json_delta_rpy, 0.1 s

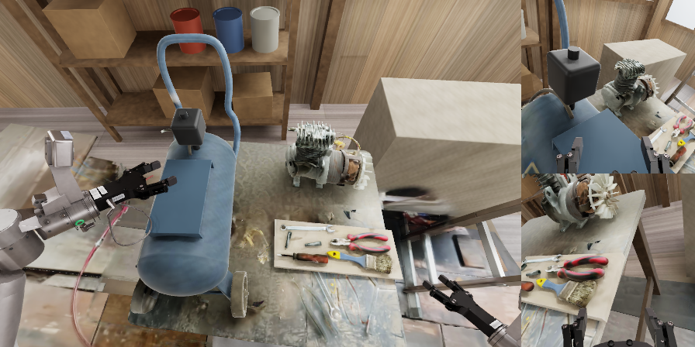R 251 -466 81, 80 43 -42, 27 -88 -40, 70. L 427 237 362, 65 -70 -28, -67 -71 22, 70. Camera 145 3 800, 54 3 -84, 2 -100 -2

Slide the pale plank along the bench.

{"right": {"position": {"x": -0.6, "y": 0.0, "z": -0.7}, "rotation": {"roll": 0.5, "pitch": 0.1, "yaw": -0.1}}, "left": {"position": {"x": 1.1, "y": -6.7, "z": -0.2}, "rotation": {"roll": 0.3, "pitch": 0.2, "yaw": -0.2}}}
